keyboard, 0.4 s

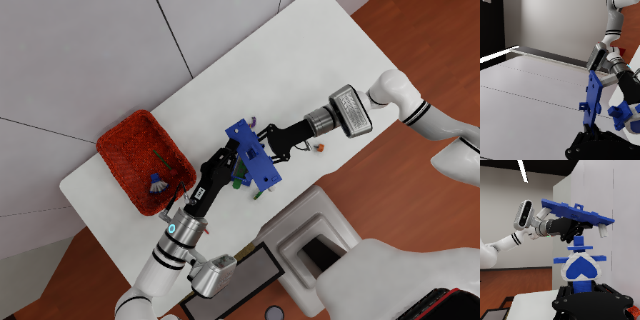R 33 525 63, -90 1 -44, -44 -6 90, 30. L -12 410 64, 50 0 87, 25 96 -15, 5. Camera 825, 0 100 9, 100 0 0

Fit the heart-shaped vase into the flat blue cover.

R> x30 L> d7 f2 w8 i10 e3 j12 x5
